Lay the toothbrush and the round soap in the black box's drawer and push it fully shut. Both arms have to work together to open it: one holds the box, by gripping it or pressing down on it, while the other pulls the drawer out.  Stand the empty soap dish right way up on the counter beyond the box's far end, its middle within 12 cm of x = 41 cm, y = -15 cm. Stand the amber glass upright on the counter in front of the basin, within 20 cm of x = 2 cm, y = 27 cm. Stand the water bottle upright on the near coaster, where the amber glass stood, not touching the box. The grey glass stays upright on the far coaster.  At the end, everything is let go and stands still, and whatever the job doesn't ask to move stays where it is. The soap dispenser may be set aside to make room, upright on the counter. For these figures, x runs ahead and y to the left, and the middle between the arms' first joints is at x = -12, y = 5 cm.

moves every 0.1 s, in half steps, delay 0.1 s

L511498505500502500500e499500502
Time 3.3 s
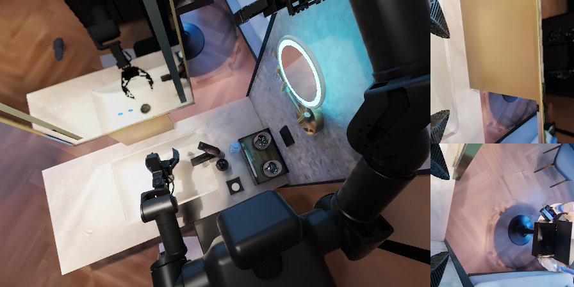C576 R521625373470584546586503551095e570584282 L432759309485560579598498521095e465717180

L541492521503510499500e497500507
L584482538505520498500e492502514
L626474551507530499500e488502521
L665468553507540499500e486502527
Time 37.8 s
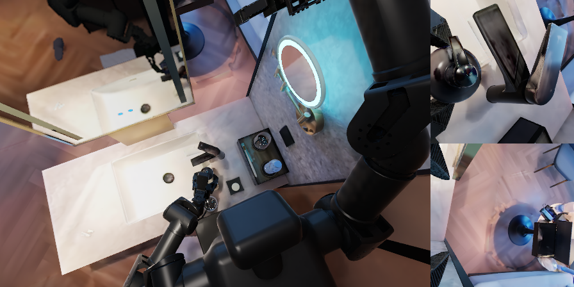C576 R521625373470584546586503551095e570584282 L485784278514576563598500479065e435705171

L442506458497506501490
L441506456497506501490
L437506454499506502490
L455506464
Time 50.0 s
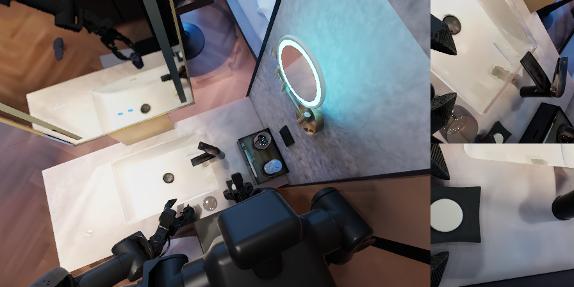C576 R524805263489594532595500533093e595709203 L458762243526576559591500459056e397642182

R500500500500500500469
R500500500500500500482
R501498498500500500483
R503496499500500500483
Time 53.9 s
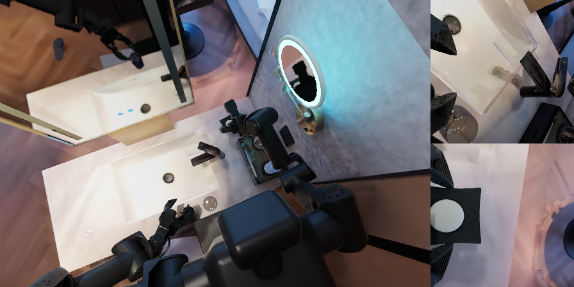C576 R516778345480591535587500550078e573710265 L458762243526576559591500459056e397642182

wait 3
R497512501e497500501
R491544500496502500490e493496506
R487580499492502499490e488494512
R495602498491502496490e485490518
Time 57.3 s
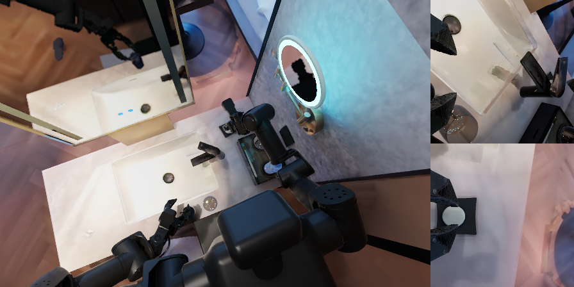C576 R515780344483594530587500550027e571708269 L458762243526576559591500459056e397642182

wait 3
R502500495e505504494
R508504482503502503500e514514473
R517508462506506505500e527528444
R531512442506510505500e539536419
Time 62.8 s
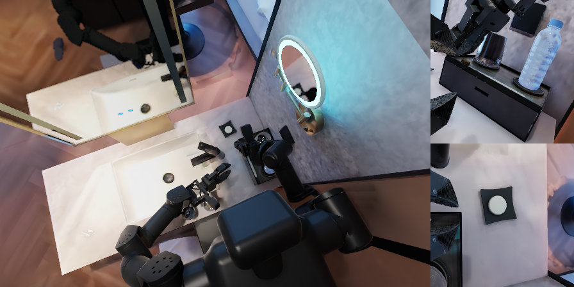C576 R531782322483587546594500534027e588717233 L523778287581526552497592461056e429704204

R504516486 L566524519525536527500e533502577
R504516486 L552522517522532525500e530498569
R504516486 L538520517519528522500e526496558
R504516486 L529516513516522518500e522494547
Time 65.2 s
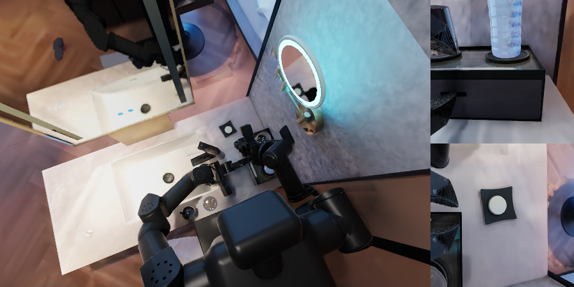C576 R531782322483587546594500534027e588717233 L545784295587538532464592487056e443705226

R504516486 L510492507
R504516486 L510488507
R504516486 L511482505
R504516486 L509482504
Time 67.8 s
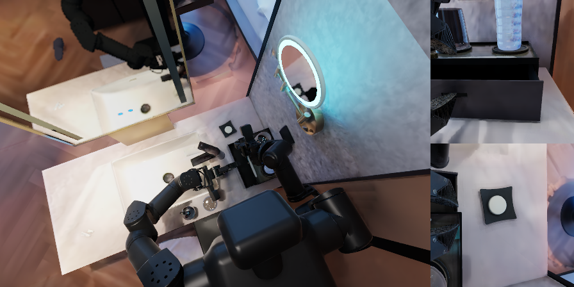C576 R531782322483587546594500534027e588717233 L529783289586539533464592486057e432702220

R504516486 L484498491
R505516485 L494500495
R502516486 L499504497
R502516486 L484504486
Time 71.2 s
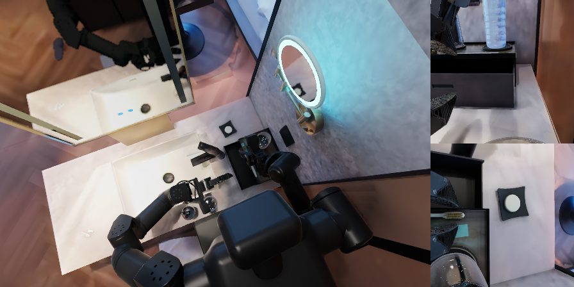C576 R536780311482586548594500534026e593714219 L518782275587538533465593487056e421698209

hold
hold
R500500500500500500474
R500500500500500500474
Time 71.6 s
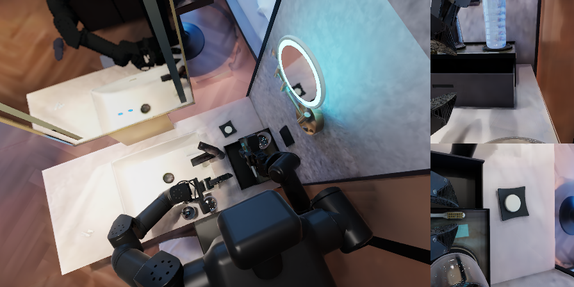C576 R536780311482586548594501534022e593714219 L518782275587538533465593487056e421698209

R504500502501500498482
R509500504502500496489
R507500503501500498489
R507500503501500498489
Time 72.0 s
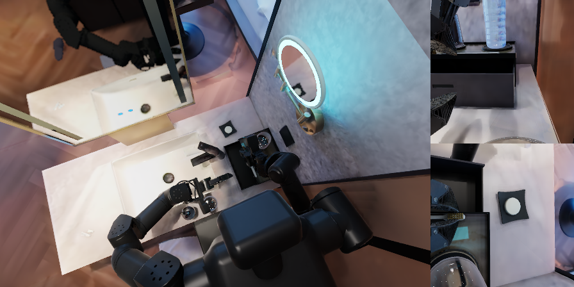C576 R535779311481586548594501535011e593714219 L518782275587538533465593487056e421698209

R507500503
R509500504
R509500504
R507500503
R507500503
R509500504
R509500504
R507500503
R508490506e500500504
R508462506501502498490e498502510
R507436508e497504516
R496442505502500501492e497504516
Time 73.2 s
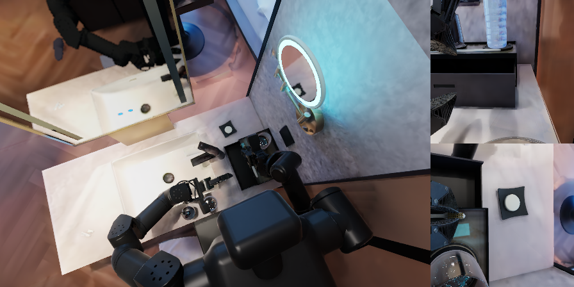C576 R537775311483586548594500534008e593714220 L518782275587538533465593487056e421698209

R496472505502498501492e499502508
R495492502501498503492
R496498498
hold
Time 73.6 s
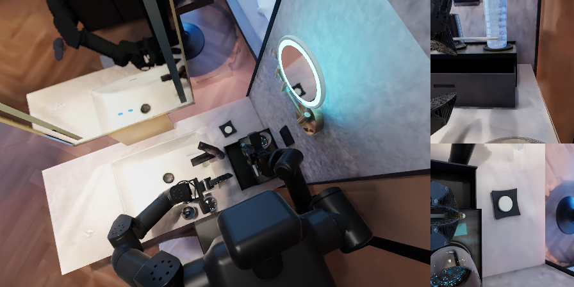C576 R537770312482585549594500534008e593715221 L518782275587538533465593487056e421698209

hold
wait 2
R482506501e494502499
R444516499507496503492e491502496
R409522492515492507492e490500489
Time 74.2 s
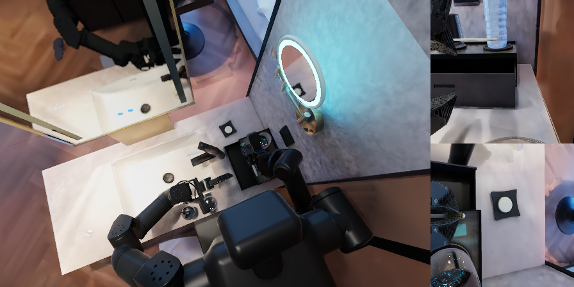C576 R535770312482585550594500534008e593715221 L518782275587538533465593487056e421698209

R415518479511490505492e492500488
R459512479502492501492e495500496
R488504492
hold
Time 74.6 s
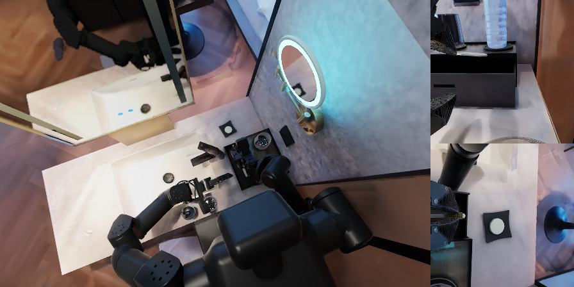C576 R522773310477581554592500539008e591715219 L518782275587538533465593487056e421698209

hold
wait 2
R499526502499502502492e499500497
R498578504e500500496
R501620494e499500493
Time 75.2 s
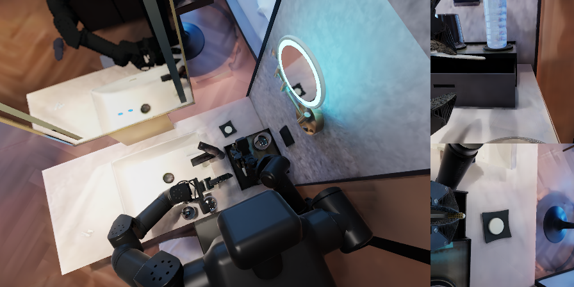C576 R522776312477580555593501538008e591715219 L518782275587538533465593487056e421698209

R503606484497498497492e498500495
R504552486e499500497
R498512495
hold
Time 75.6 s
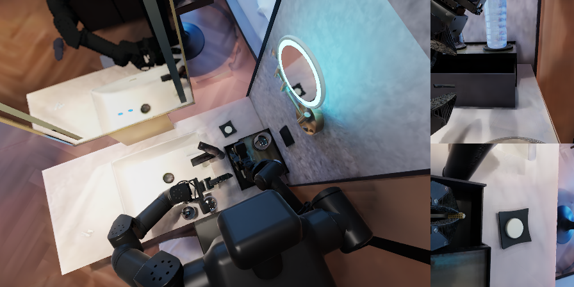C576 R523792310478581554592500538008e591715219 L518782275587538533465593487056e421698209

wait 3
R500498500500500500514
R500498500500500500509
R500500500500500500507
hold
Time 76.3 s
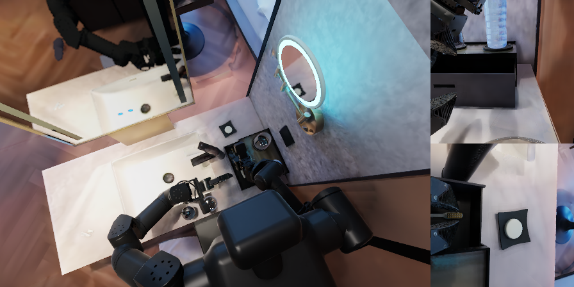C576 R522792310478581554592500538016e591715219 L518782275587538533465593487056e421698208

hold
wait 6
R499488506e500500504
R497458516499502502500e497504516
R492422532499504502500e494506528
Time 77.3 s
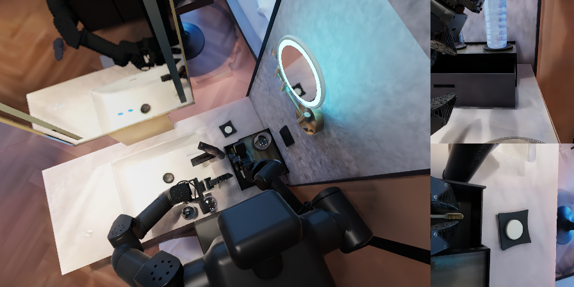C576 R522789310478582553592501538016e590715220 L518782275587538533465593487056e421698208

R492398538e492508538
R488398536506498501500e491506535
R493426525506496501500e494504524
R499466513e499502513
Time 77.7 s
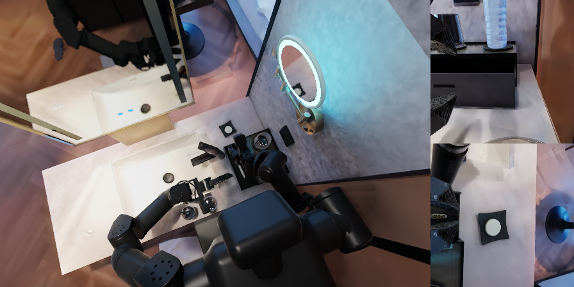C576 R520772315477581554592500539016e589716225 L518782275587538533465593487056e421698208

R501492507
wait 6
R499500502e499500502
R497504507500498500500e498500505
R490510513500494500500e494502513
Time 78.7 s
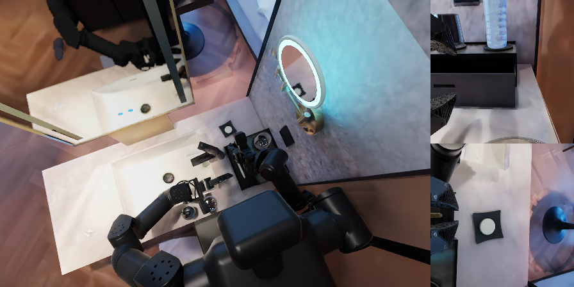C576 R520771317477581554592500539016e589716227 L518782275587538533465593487056e421698208

R484516521500490500500e492502518
R480520526500488500500e488504526
R478524530501486498500e487502529
R474526532501484498500e484502535
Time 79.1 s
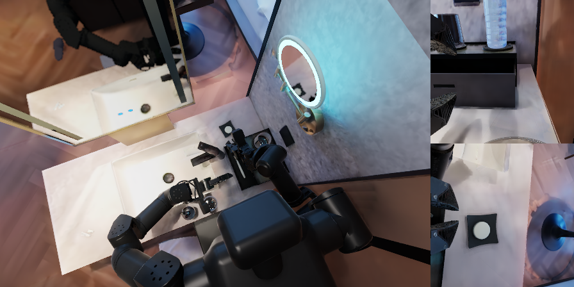C576 R516776322473581552588500547016e587717232 L518782275587538533465593487056e421698208

R474528534500482500500e485502539
R476528538499480497500e482500545
R480528539498480495500e479498547
R483524538495480496500e478496549
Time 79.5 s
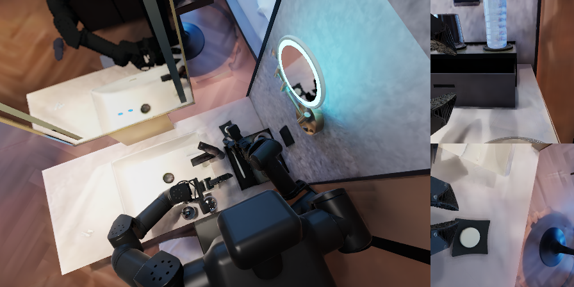C576 R512781328468582548582499557016e584717239 L518782275587538533465593487056e421698208

R486524535495478496500e478494549
R491520535494478493500e478494549
R494518532493480490500e477490551
R499514532493482490500e477490551
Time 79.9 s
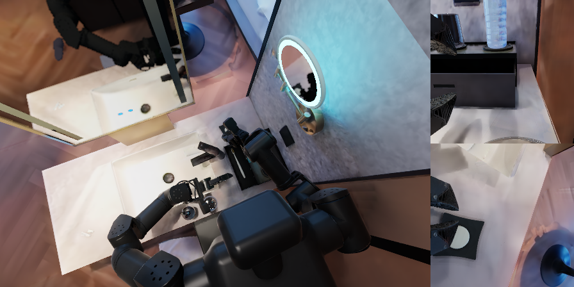C576 R511787335465586538571498571016e579716249 L518782275587538533465593487056e421698208

R503510528491482491500e479488546
R509506524491484491500e480488544
R510502522492486490500e482486540
R511502518492486490500e484486536
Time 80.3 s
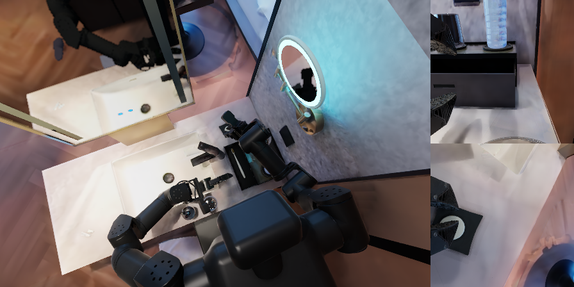C576 R513789340467590527561499579016e576713258 L518782275587538533465593487056e421698208

R512498517493488492500e485486533
R511496514493492492500e488488527
R510496511494494493500e487490523
R507494508495496496500e491492516
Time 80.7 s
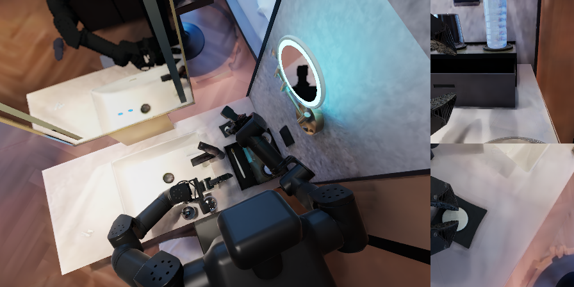C576 R516789342470593521556500583016e573711263 L518782275587538533465593487056e421698208

R503496503e494496508
Re497498503
hold
hold
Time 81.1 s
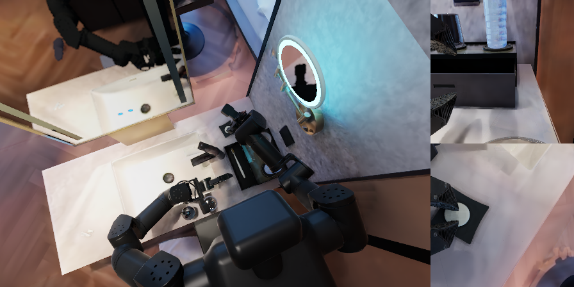C576 R517789343471594519555500583016e572710265 L518782275587538533465593487056e421698208

hold
hold
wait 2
R500500500500500500540
R500500500500500500540
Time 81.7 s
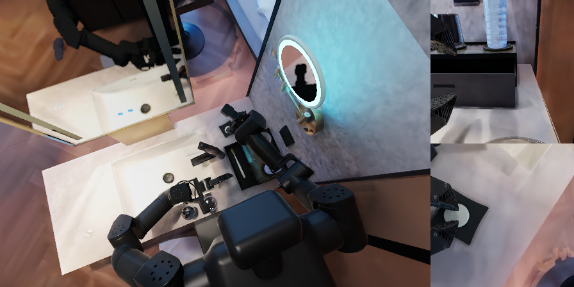C576 R517789343471594519555500583021e572710265 L518782275587538533465593487056e421698208

R500500500500500500537
R500500500500500500519
R500500500500500500508
hold
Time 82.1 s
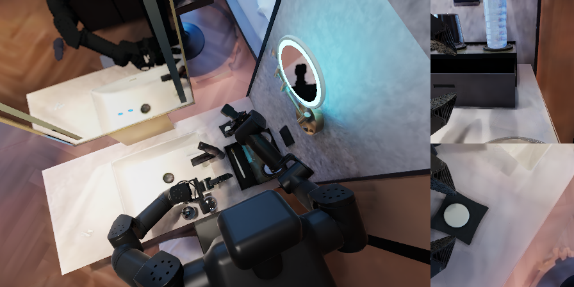C576 R517789343471594519555500583061e572710265 L518782275587538533465593487056e421698208

hold
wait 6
R500526500e499500502
R500570500e498498505
R504580495e497496507
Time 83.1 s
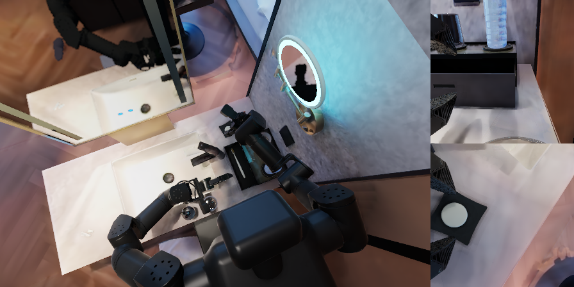C576 R516792343471594519555500584062e572710265 L518782275587538533465593487056e421698208

R509544495e498498504
R504508502
hold
hold
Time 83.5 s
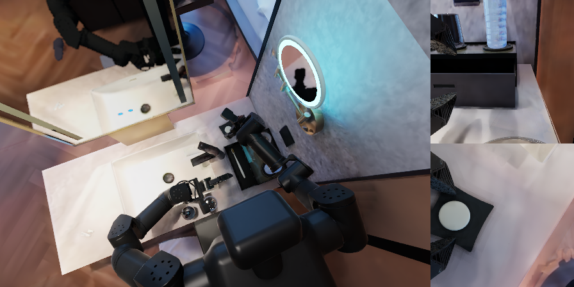C576 R517800343471594519555500583062e572710266 L518782275587538533465593487056e421698208

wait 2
R500500500500500500468
R500500500500500500468
R499502497500500500474
R502504495498500499488
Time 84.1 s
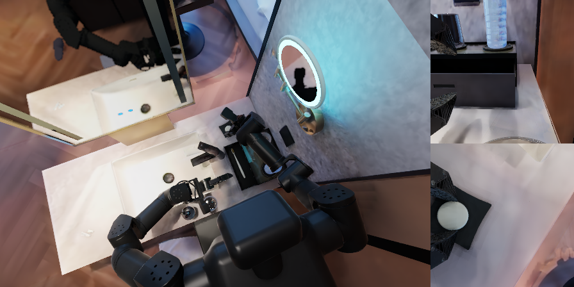C576 R517799344471594519555500584043e572710266 L518782275587538533465593487056e421698208

R502504496498500499488
R502504496500500500488
R502504496
R502504496
R502504496
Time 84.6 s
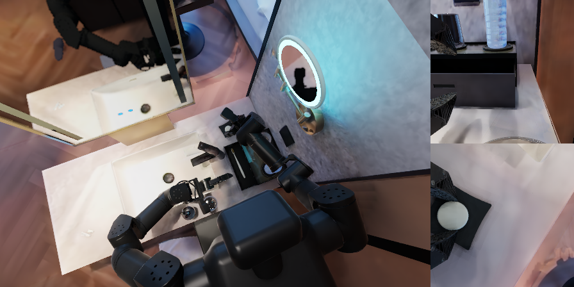C576 R516799344471594520555500584043e572710266 L518782275587538533465593487056e421698208

R502502496
R502502496
R502504496
R502504496
R502502496
R502492495499498497490e501500498
R502462486498496495490e501504492
R498424484e505508485
R490398484e506508481
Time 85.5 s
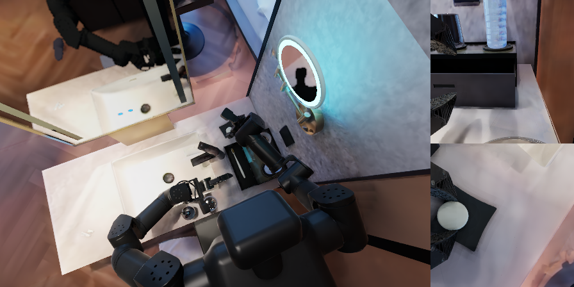C576 R518795341473595517554500584043e572710265 L518782275587538533465593487056e421698208

R489400482505502504490e506508481
R489430486504502506490e506506487
R494468495e502502495
R501490503
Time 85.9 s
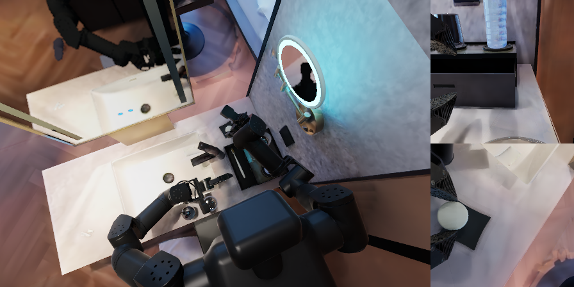C576 R516779337471594518555501584043e573712262 L518782275587538533465593487056e421698208

R500496504
R499496506
R499496506
R500496504
R500496504
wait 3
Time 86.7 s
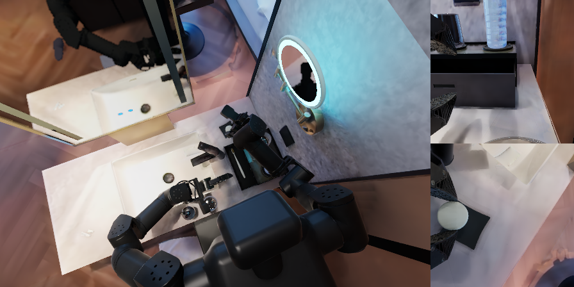C576 R516779337471594519555500584043e574712261 L518782275587538533465593487056e421698208

hold
R498500495502498501490e501502492
R492498479503486503490e510510474
R489498451502472505490e520518452
R495500423503462503490e530522430
R509502399500456500490e533522416
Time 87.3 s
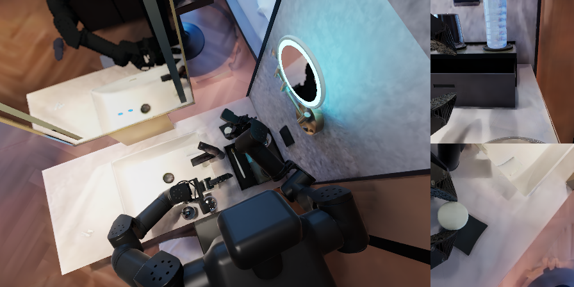C576 R514776330465592517538498592043e577714253 L518782275587538533465593487056e421698208

R526504384494456493490e535516413
R539506386492460488490e533510418
R540506402493468486490e529506432
R530506434495480491490e519502454
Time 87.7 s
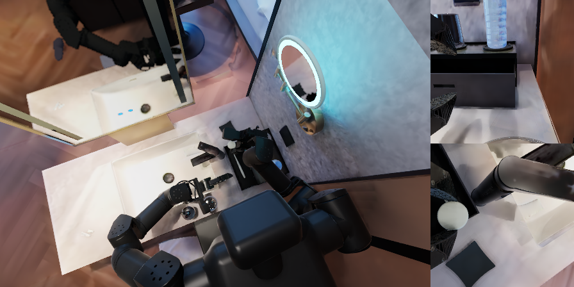C576 R521776310470595504509499600043e582717240 L518782275587538533465593487056e421698208

R511504470497492497490e510500478
R504502491
hold
hold
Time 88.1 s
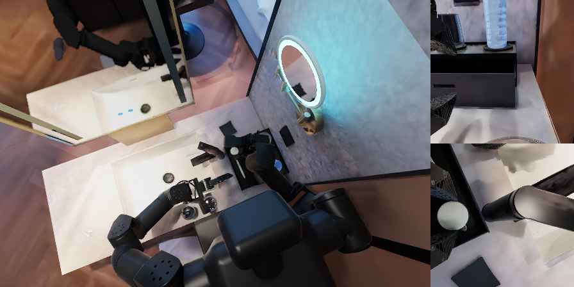C576 R522776306471596502506500600043e584717236 L518782275587538533465593487056e421698208

hold
R499528493500496496490e500500500
R500586480499488487490e497500501
R505630465498482479490e492500503
R510610463497484481490e492500503
R505550478498492490490e497500503
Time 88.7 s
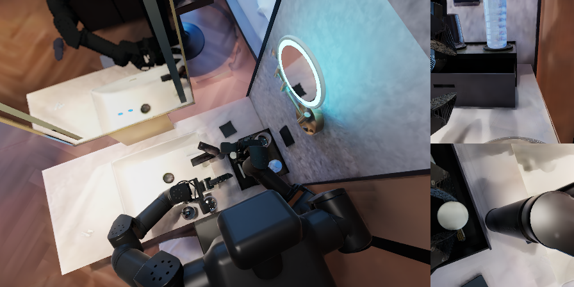C576 R523794302480598500498499600043e583717236 L518782275587538533465593487056e421698208

R498510495
hold
hold
hold
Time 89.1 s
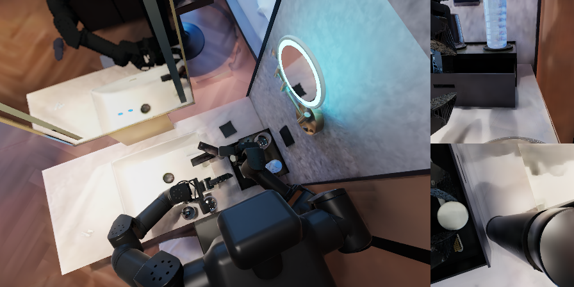C576 R523797300483599499495500600043e583717237 L518782275587538533465593487056e421698208

R500502500500500500514
R500500500500500500511
R500500500499500502509
hold
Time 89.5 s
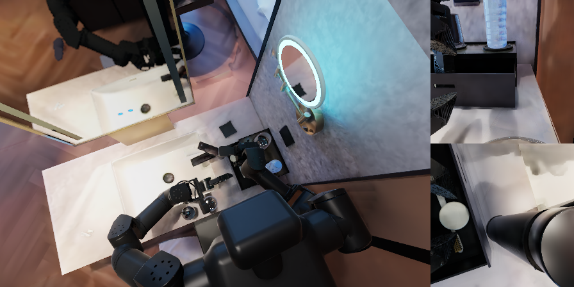C576 R523797300483598499495500600051e583717237 L518782275587538533465593487056e421698208

hold
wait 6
R499484506500502500500e498500504
R498444519501510503500e498500505
R494400532501518507500e496500509
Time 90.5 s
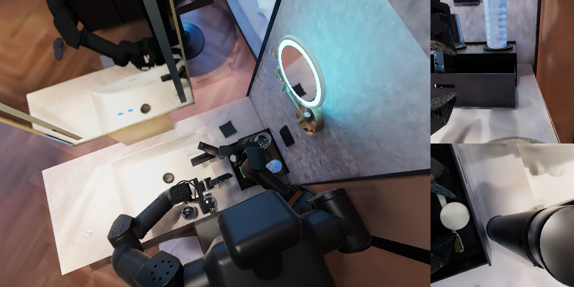C576 R523795301482598499497501600053e583717237 L518782275587538533465593487056e421698208

R490374537502522514500e495500511
R487378529503522517500e496500509
R490416517503516512500e498500505
R492464507501506507500e498500504
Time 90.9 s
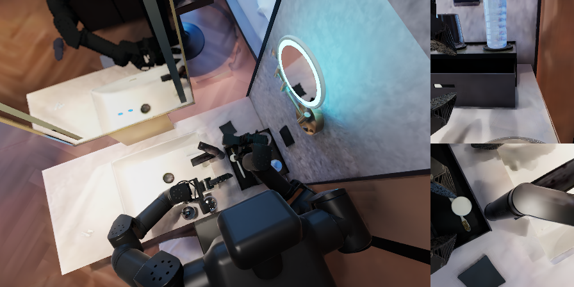C576 R523773306475597503511500599053e582717238 L518782275587538533465593487056e421698208

R497492503
hold
hold
hold
